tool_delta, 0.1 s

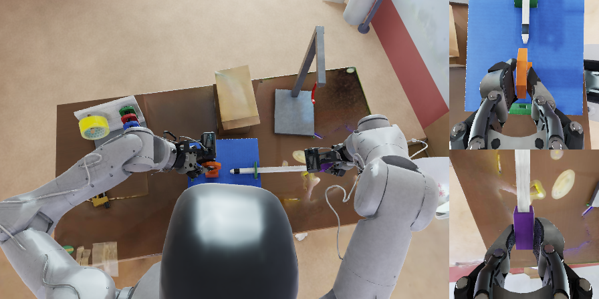R 337 1050 341, -23 97 -1, -5 0 100, 24. L -34 996 325, 71 70 6, 8 2 -100, 11. Camera 1224, 1 93 35, 100 -1 0

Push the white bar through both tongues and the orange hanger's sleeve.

R512500502500500499476 L500500500500500500489
